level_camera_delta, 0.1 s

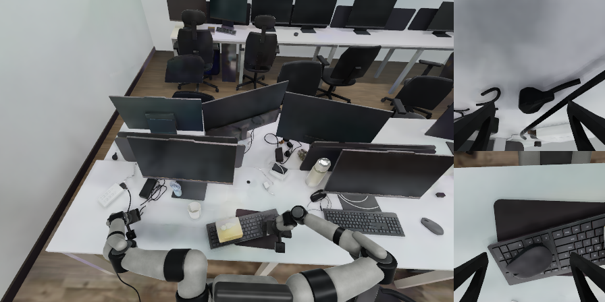R 268 1042 334, -1 100 -2, -100 -1 6, 89. L -510 1140 446, -18 90 39, -90 0 -43, 76. Camera 1176, 2 77 64, 100 -3 0

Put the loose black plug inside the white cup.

R500500500500500500501 L499508503501501500499
